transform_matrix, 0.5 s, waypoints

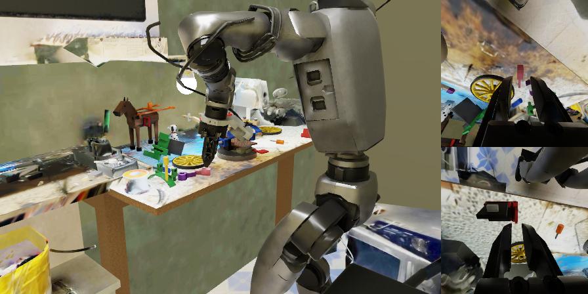R 168 -255 64, 0 4 -100, -19 98 4, 14. L 177 191 36, 14 10 -99, -58 82 0, 26. Camera -363 749 302, 64 -71 -29, -74 -67 0
right matrix: -0.982 -0.187 0.004 0.168 -0.186 0.982 0.044 -0.255 -0.013 0.043 -0.999 0.064; gripper: 0.014
left matrix: -0.804 -0.579 0.137 0.177 -0.571 0.815 0.099 0.191 -0.169 0.001 -0.986 0.036; gripper: 0.026

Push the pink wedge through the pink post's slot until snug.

right matrix: -0.982 -0.187 0.003 0.168 -0.187 0.981 0.044 -0.255 -0.012 0.042 -0.999 0.064; gripper: 0.015
left matrix: -0.801 -0.582 0.139 0.180 -0.574 0.813 0.100 0.193 -0.171 0.001 -0.985 0.015
